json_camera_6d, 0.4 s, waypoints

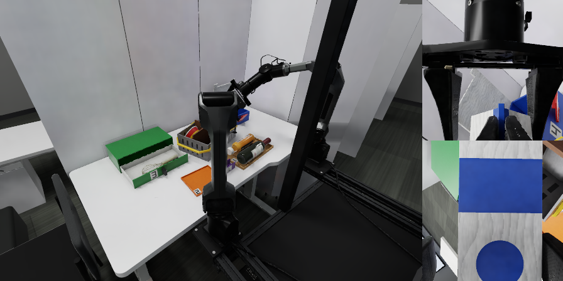R 85 -186 1022, -79 59 17, 61 77 17, 65. L 95 -172 961, 37 -47 80, 63 76 16, 4. Camera 662, 0 -84 -54
{"right": {"position": [0.085, -0.186, 1.022], "rotation": [0.030, -0.241, 0.970, 0.609, 0.774, 0.174], "gripper": 0.065}, "left": {"position": [0.095, -0.172, 0.961], "rotation": [0.687, -0.445, -0.574, 0.625, 0.765, 0.155], "gripper": 0.004}}

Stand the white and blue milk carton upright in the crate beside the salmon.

{"right": {"position": [0.126, -0.213, 1.018], "rotation": [0.037, -0.259, 0.965, 0.623, 0.761, 0.181], "gripper": 0.065}, "left": {"position": [0.093, -0.177, 0.958], "rotation": [0.683, -0.447, -0.578, 0.635, 0.754, 0.168], "gripper": 0.000}}
